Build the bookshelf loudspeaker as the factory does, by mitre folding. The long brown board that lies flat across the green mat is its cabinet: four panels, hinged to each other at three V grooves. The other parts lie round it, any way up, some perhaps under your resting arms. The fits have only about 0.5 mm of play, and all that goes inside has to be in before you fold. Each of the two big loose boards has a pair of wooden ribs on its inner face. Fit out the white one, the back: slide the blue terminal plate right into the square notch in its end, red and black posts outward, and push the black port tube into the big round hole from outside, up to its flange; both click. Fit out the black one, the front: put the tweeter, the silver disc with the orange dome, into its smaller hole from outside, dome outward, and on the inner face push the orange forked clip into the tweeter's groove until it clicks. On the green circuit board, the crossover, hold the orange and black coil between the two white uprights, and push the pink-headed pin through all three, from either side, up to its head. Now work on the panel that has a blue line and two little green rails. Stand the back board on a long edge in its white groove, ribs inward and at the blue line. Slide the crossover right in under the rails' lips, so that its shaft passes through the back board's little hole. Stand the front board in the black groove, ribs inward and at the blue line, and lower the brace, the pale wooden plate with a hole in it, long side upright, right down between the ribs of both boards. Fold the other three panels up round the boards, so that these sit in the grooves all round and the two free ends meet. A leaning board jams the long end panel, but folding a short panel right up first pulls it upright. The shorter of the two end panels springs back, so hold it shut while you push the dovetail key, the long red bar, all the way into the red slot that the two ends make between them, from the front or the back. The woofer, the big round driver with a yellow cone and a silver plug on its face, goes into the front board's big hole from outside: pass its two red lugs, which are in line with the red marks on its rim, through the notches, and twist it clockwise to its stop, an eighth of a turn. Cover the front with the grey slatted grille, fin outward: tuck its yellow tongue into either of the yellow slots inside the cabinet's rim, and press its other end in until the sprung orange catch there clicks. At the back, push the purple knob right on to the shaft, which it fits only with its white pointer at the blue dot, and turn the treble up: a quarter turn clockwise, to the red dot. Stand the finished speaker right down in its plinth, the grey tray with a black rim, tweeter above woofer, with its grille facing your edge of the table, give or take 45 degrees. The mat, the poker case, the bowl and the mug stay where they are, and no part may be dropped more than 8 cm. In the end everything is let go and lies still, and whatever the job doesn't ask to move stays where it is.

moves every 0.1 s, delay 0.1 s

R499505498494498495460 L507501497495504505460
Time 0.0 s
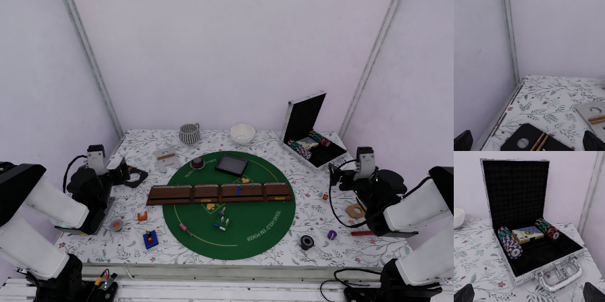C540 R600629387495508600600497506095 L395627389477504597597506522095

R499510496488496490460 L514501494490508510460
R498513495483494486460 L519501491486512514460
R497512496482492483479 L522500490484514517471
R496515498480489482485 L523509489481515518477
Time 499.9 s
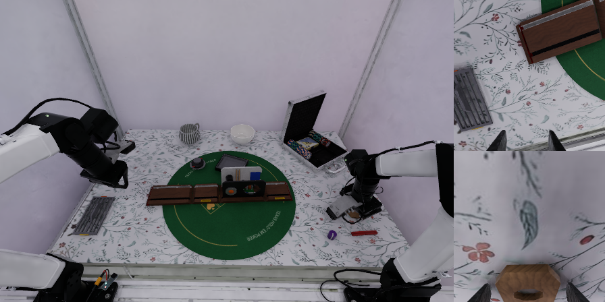C540 R612663361524597510468498595066 L420622355509597523596498472036

hold
R499501500500500501472
R500500500500500500472
R499500500500500501482
R499501500500500501490
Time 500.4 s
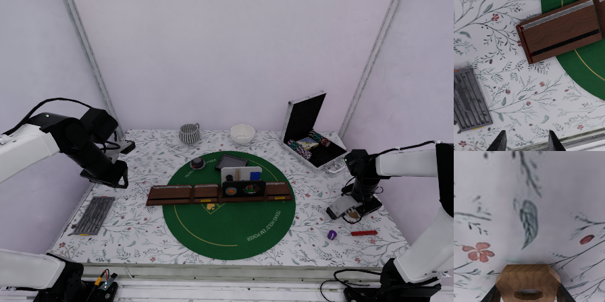C540 R612663361524597510468498595048 L420622355509597523596498472036

R499501500500500501490
R499501500500500500490
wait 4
R500490499 L509501496501507504486
R500481499 L519501492502513508486
R494470499501501502490 L527502489503519512491
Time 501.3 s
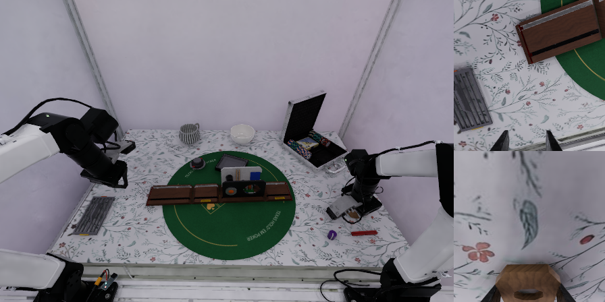C540 R612663361524597510468498595048 L421622354509597523595498470027

R488460500502503503490 L527503488504520514500
R475457501505507507490 L520503491504518514500
R464461501506510510490 L517504493504516515500
R462472497505510511490 L511503496503512513500
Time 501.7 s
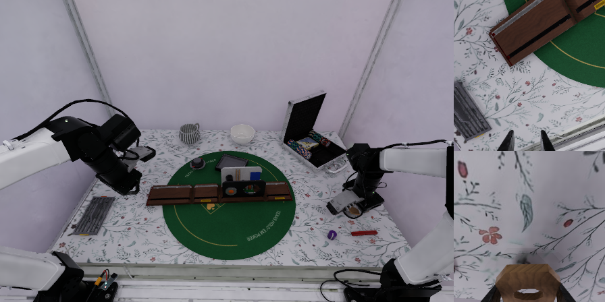C540 R609656360520598510470497595048 L432623350506597525585508449023

R459478494503513513490 L511502496504512513500
R457479495504515515490 L512500496504513512500
R460479498504515514490 L512499497505513511500
R456478500504515515490 L514498497505514511500
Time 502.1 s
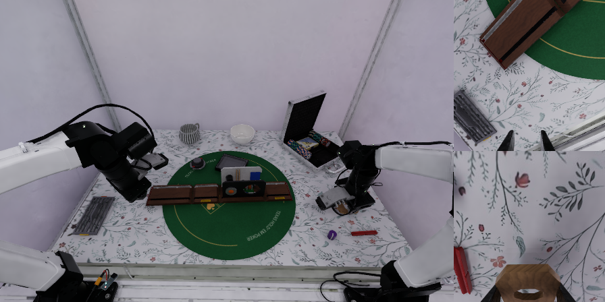C540 R596653357507599509481493598048 L438624347499596527575519436023

R454477500503517515490 L514498497506515512500
R457479500503515514490 L513497498505513511500
R454478499501516515490 L515497497506514512500
R454478499500517516490 L515497497506514512500
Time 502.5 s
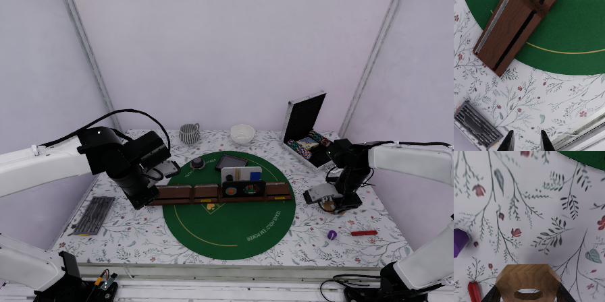C540 R585652356497600508492492599048 L444625344496595531564526428023

R457477500500515515490 L513497498506513511500
R454478500498516515490 L514497497506514512500
R452479498496516516490 L514497497507515512500
R455480498496515514490 L513496498507514512500
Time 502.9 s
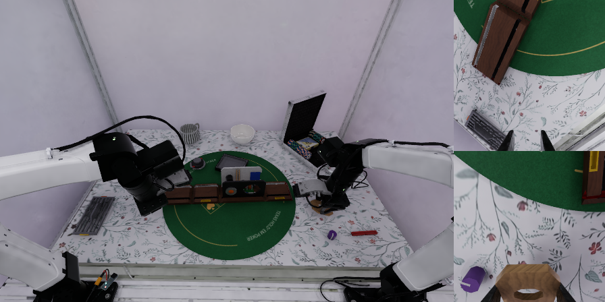C540 R572648355484599506507495600048 L450625342493593536549534420023

R453481497493515515490 L514497497507515512500
R452482496491515514490 L516496498507515512500
R456483498492514513490 L514496499507513511500
R453482497491514513490 L515496498508514512500
